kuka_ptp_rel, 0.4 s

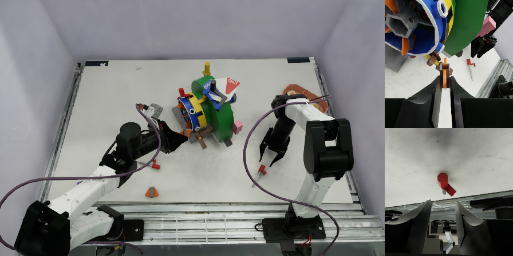R joints 3 106 71 -70 -11 32, 232 -238 55, -28 17 -95, -51 -86 0, 35. L joints -28 62 30 19 25 -30, 263 66 190, 58 -79 -20, -58 -58 58, 11. Camera -165 18 971, 51 2 -86, -1 -100 -2

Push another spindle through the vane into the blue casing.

R: PTP_REL {A1 -0.24, A2 0.11, A3 -0.01, A4 0.04, A5 -0.07, A6 -0.20}
R: GRIP(34.0)
L: PTP_REL {A1 6.96, A2 1.89, A3 -2.50, A4 10.45, A5 9.59, A6 12.03}
L: GRIP(0.0)
